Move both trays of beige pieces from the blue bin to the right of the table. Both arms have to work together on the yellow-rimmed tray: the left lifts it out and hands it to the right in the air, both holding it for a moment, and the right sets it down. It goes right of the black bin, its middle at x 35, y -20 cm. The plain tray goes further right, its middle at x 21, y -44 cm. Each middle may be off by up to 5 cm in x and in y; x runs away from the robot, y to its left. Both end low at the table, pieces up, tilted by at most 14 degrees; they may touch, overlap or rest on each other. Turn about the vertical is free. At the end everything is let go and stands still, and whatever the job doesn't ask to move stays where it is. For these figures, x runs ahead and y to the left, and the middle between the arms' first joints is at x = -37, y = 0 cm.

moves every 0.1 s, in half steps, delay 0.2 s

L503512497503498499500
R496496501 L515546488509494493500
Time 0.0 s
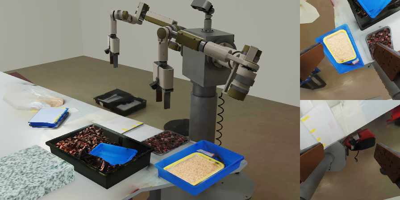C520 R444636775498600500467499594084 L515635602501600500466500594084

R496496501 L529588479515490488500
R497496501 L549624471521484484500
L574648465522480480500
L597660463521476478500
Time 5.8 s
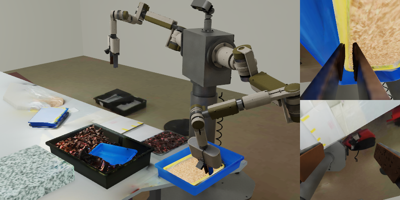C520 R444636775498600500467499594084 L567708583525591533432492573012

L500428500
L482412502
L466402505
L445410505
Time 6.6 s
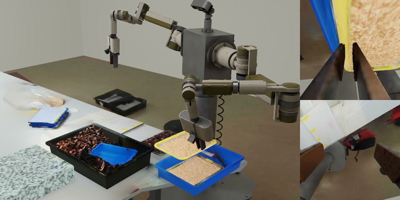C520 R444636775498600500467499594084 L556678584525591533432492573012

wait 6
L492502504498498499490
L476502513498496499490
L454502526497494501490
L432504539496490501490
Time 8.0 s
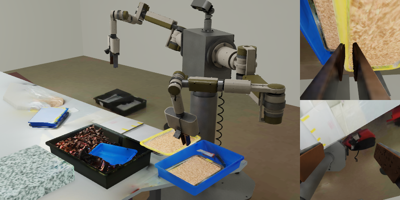C520 R444636775498600500467499594084 L539678595521592532424495565012

L401498615499484502490
L407496628499484502490
L416494636502484501490
L428492640503484499490
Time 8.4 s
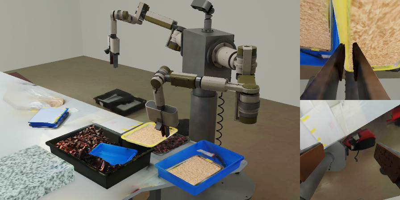C520 R444636775498600500467499594084 L514678621514593533414494551012

L441490638503484499490
L455490630504486499490
L468490618505490498490
L480492597505492498490
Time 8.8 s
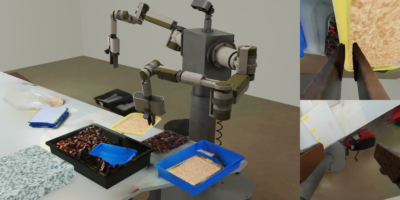C520 R444636775498600500467499594084 L501676650509592538408493539012

L487494572503494499490
L493496542
L497498514
hold
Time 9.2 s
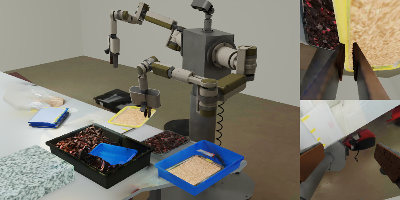C520 R444636775498600500467499594084 L498675665509591541406494535012

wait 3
R499502496
R500506483502504501500
R501512468502510501500
R504520455502512501500
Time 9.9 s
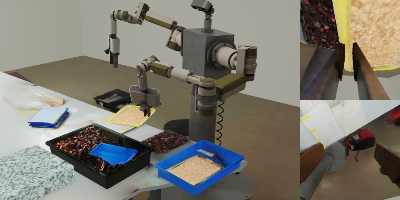C520 R444636774498600500469499595084 L497675667509591540406494535012

R507526441502514501500
R512532428504518501500
R518538417503520503500
R525542407501520503500
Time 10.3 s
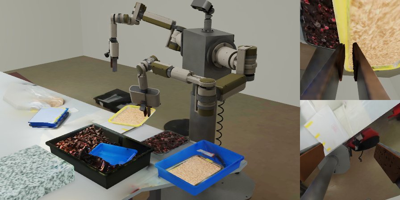C520 R445641761497600503481497598084 L497675667509591540406494535012

R536546402502522501500
R544550397500522500500
R554554394497522501500
R564554396498522499500
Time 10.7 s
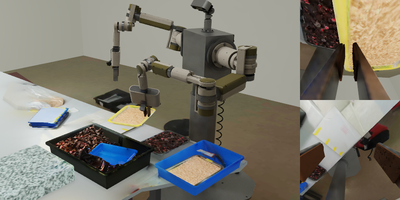C520 R451649743496600504497496600084 L497675667509591540406494535012

R571552398498520499500
R575550404496520499500
R580546410495518496500
R579542418497516497500
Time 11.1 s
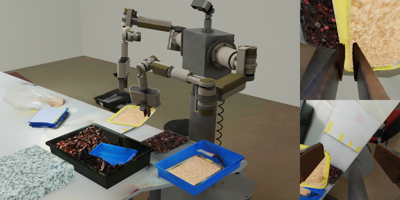C520 R464660721496600502516499599084 L497675667509591540406494535012

R577538428497516497500
R571530439495514496500
R558524453497510497500
R544516467499506497500
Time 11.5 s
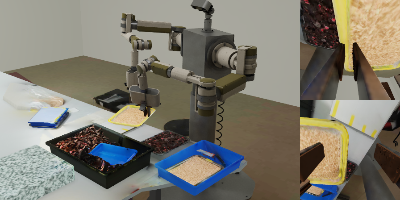C520 R480669704498600499530502595084 L497675667509591540406494535012

R526510482
R508504495
hold
hold
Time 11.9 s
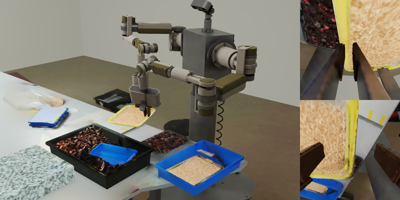C520 R488672698500600498533502594084 L497675667509591540406494535012

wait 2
R503504499498502499460
R501508498498502499460
R500508500500500500468
R500506500500500500486
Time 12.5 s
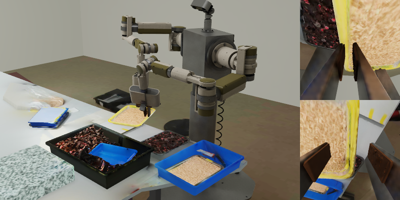C520 R488673698500600497534503594044 L497675667509591540406494535012

R500506500
R500504500
R500504500
R500504500
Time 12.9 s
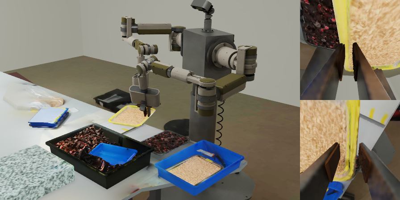C520 R488674698500600497534503594030 L497675667509591540406494535012

R500504500501502498500
R500504500
R501506498
R501506498
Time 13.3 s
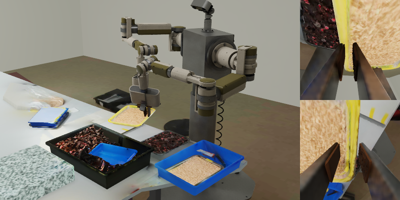C520 R488674698500600497535503594030 L497675667509591540406494535012

R502504501
R502504501498502499500
R500504500
R498504499
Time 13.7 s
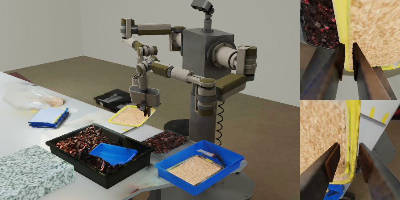C520 R488676697501600497536503593030 L497675667509591540406494535012

hold
R500504500
hold
hold
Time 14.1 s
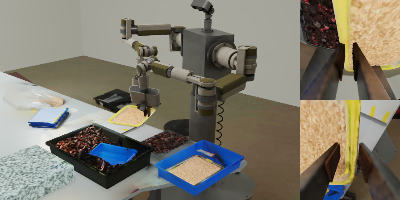C520 R488676698501600497536503593030 L497675667509591540406494535012

hold
hold
R500500500500500500470
R500500500500500500470
R500500500500500500487
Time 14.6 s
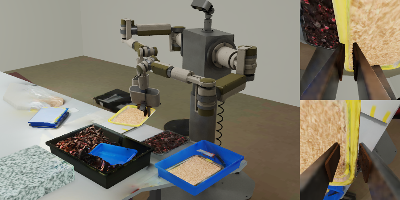C520 R488676697501600496536503593022 L497675667509591540406494535012

R500500500500500500487
R502500501500500500487
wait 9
L500500500500498500519
L500500500500498500519
L500500500500500500511
R500500500500500500489
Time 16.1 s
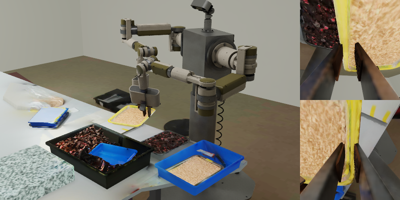C520 R488677698501600497537503593013 L497675667508591541406493534025

R498500499500500500489
R500500500500500500489
R500500500 L500488500
L500476500
L515452495
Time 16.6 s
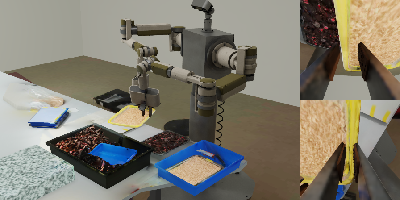C520 R488677698501600497537503593012 L497674667508591541406493534030

L528430489
L516458491
L501490496
hold
